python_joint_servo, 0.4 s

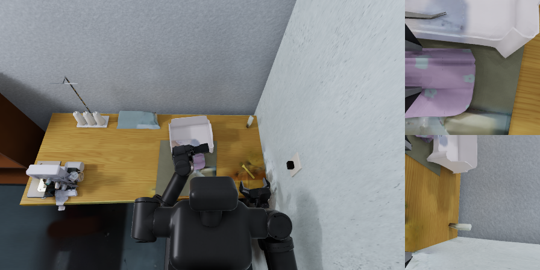R joints 68 -9 -5 -150 -9 1 3, 257 -220 177, 96 15 -24, 15 -99 -1, 107. L joints -11 5 -27 -107 -87 41 -99, 412 96 43, 19 -14 -97, -96 -22 -16, 45. Camera -131 35 1338, 48 0 -88, 1 -100 1
right.servo_j([1.189, -0.160, -0.091, -2.612, -0.151, 0.019, 0.058])
right.gripper.move(0.107)
left.servo_j([-0.188, 0.093, -0.478, -1.872, -1.516, 0.724, -1.734])
left.gripper.move(0.045)

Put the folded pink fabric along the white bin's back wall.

left.servo_j([-0.217, 0.134, -0.523, -1.848, -1.472, 0.776, -1.719])
left.gripper.move(0.039)
